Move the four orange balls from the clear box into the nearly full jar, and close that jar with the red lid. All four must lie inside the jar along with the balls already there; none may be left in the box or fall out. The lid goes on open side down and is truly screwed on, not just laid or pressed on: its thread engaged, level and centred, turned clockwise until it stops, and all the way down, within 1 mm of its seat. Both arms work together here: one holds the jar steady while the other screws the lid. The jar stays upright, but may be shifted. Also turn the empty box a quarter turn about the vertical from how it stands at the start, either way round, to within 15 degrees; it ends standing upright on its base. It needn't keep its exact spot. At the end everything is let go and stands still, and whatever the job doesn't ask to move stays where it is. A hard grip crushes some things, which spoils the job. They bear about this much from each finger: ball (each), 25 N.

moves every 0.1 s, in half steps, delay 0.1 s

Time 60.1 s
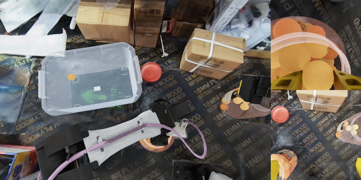C575 R584595278506589545599500488094 L526662245518593468495468405038

L479518492493500507500
L479518492493500507500
L481516494495500507500
L485510495496502504500
L494502497
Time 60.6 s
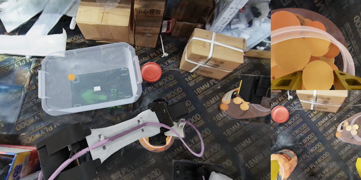C575 R584595278506589545599500488094 L524664245516593466496466406038

L496498498
L498498498
L498498498
hold
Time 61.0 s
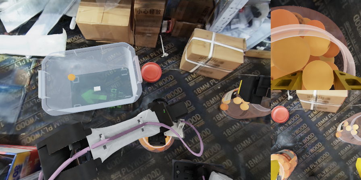C575 R584595278506589545599500488094 L524664245515593465495466406038

hold
hold
hold
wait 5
L500498500500500500509
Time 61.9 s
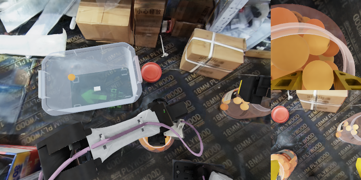C575 R584595278506589545599500488094 L523664245515593465496465406038

L500498500500498500509
L500498500500498500506
hold
hold
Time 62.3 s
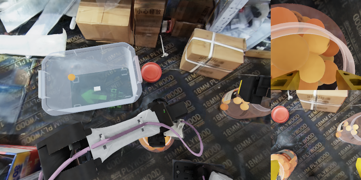C575 R584595278506589545599500488094 L523664244515593465496465406046

hold
L498454502502498502500
L494408505504498502500
L476398524510494503500
L460402542516492500500
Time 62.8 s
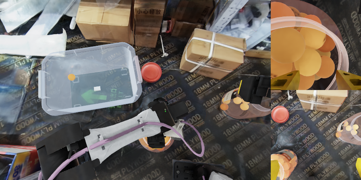C575 R584595278506589545599500488094 L522660244513593464497464407046

L435426555521490506500
L446460545517494508500
L440478542515496511500
L432488543515498511500
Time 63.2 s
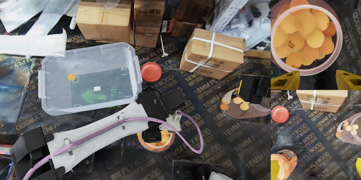C575 R584595278506589545599500488094 L516649251515595471503471404046

L419486554517498510500
L440482546517500504500
L442482546518500504500
L436488544519502506500
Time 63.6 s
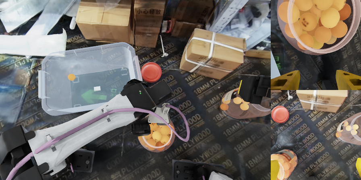C575 R584595278506589545599500488094 L506648257511596476508475403046

L423490552519500508500
L440490546517500506500
L440492546519502506500
L436496546519502506500
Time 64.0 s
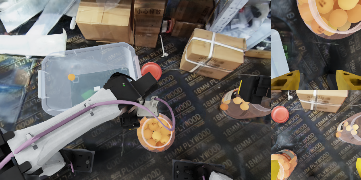C575 R584595278506589545599500488094 L497647264509598482511481403046

L423498552521500508500
L442494548518500504500
L446496547520502504500
L445498552521502506500
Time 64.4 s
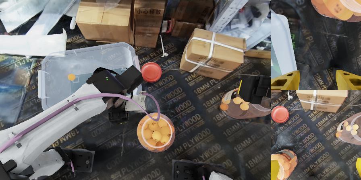C575 R584595278506589545599500488094 L486647269506599487514486402046

L429502559523500508500
L447498551521500506500
L447500549523502506500
L443502552525502506500
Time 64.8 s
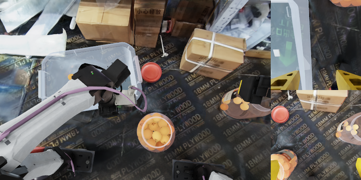C575 R584595278506589545599500488094 L477649275503600492518492402046

L427506559525500508500
L445502554523500506500
L449504555523500508500
L445506556525500508500
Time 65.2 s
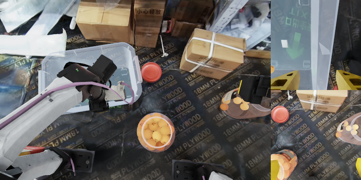C575 R584595278506589545599500488094 L467650281500600498521498402046

L430510561527498509500
L443504552525500508500
L447504555525500508500
L445508560527500509500
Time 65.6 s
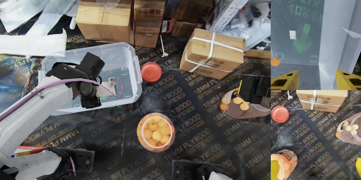C575 R584595278506589545599500488094 L457653287497600505524505403046

L430514565529498511500
L445508556525498510500
L447508557527500511500
L446510564531498511500
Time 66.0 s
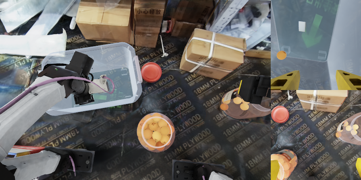C575 R584595278506589545599500488094 L448657292493599512527513405046

L430520567531494513500
L445510556527496511500
L448514561529498513500
L446522564530496515500
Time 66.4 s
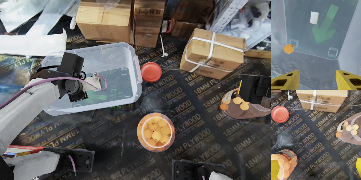C575 R584595278506589545599500488094 L440661297489597520530522407046

L432534567532492517500
L445524558526494516500
L450528561530494515500
L448530567534492517500
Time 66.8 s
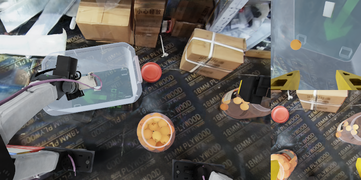C575 R584595278506589545599500488094 L432667302484595528532532411046

L436544568536490519500
L449528557530492515500
L452526563534490517500
L455526571538490518500
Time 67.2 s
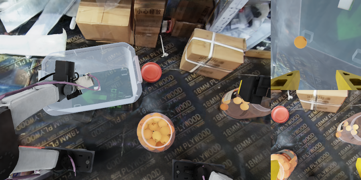C575 R584595278506589545599500488094 L425675307478591535534541416046

L450540565538488518500
L457530552532488517500
L465516554534490515500
L471504557536490515500
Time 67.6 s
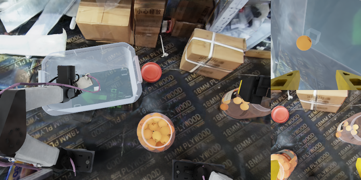C575 R584595278506589545599500488094 L420684311471586542535551421046

L473510549532490515500
L474510539525490514500
L475504535523490512500
L477500532523492510500
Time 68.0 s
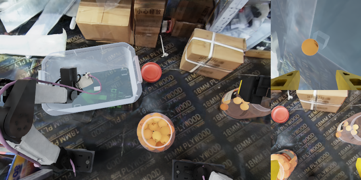C575 R584595278506589545599500488094 L418688315467581549535559427046

L479500528521492510500
L478502524519492510500
L480504524517492510500
L482500522515492509500
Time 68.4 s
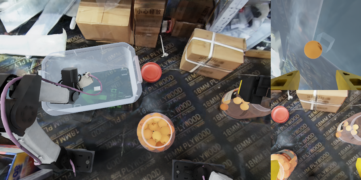C575 R584595278506589545599500488094 L416690317465577553535563431046

L484496520513492509500
L486490519513494507500
L486488517513494507500
L488490517511494505500
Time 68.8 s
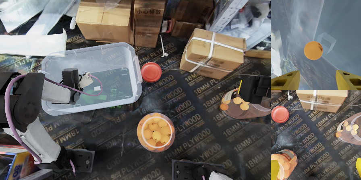C575 R584595278506589545599500488094 L416691318463576554535565432046

L487490513509494505500
L489492511509496505500
L493492511506496503500
L495494509
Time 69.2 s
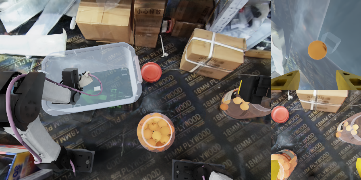C575 R584595278506589545599500488094 L415690319461573556534568435046

L498498504
L500498504
hold
hold
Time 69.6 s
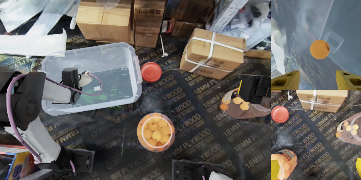C575 R584595278506589545599500488094 L414690319460572556534569436046

hold
hold
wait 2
L491522511
L484538520
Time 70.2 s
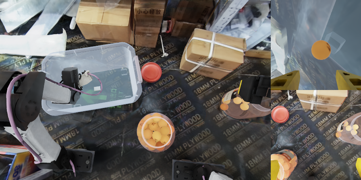C575 R584595278506589545599500488094 L414690320459572556534569436046

L482540520
L486532519
L490522523504506500500
L494518525504508500500
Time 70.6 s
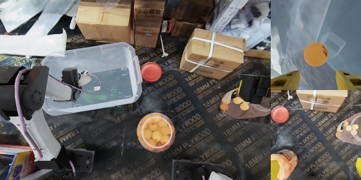C575 R584595278506589545599500488094 L410697322458573554536568437046

L494516521502508500500
L498512518502508500500
L498512518502506500500
L498512516500506500500
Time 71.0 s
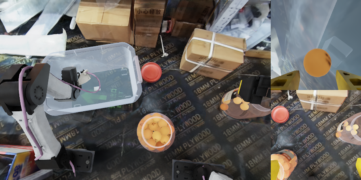C575 R584595278506589545599500488094 L409700325458572555536569437046

L497514514500506500500
L497514512498506500500
L499512510498506500500
L503508506498506500500
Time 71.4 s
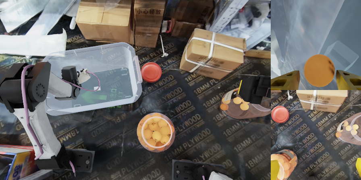C575 R584595278506589545599500488094 L407701327458572555536569438046

L504506504498506500500
L504504502498506500500
L504502502500506500500
L504502502500506500500
L504502502500506500500
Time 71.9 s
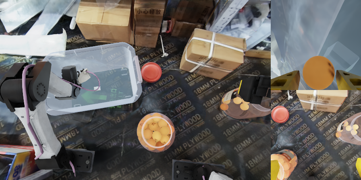C575 R584595278506589545599500488094 L407702327458572555536569437046

L504502502500506500500
L504502502
hold
hold
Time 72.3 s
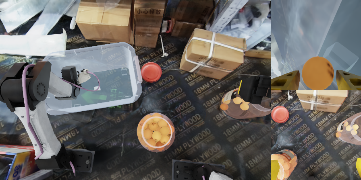C575 R584595278506589545599500488094 L408702327459572556534569437046

hold
hold
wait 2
L500500498498500500495
L498502498500500500495
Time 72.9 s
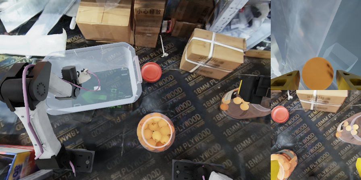C575 R584595278506589545599500488094 L408702328460572557534569437045

L498502498498500500494
L498502498498498500494
L498504496
L496504496
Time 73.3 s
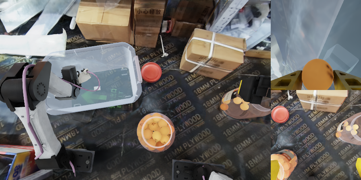C575 R584595278506589545599500488094 L408702328460572557534570437038

L504482483
L515458470
L524438461
L525416467
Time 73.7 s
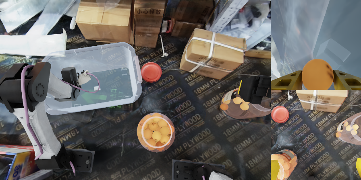C575 R584595278506589545599500488094 L408701324460573555534568435038

L521432490506498499500
L512460495
L503486494
L503492490
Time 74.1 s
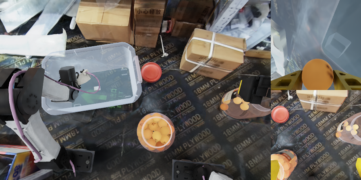C575 R584595278506589545599500488094 L411693323461572557534569436038

L501490494
L502488498
L503484506
L503488506
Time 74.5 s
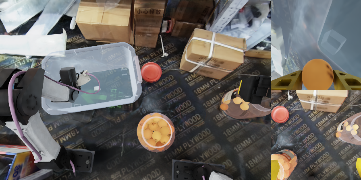C575 R584595278506589545599500488094 L411693321460573555535568435038

L502494502
hold
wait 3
L511474491489510493500
L522446482479518486500
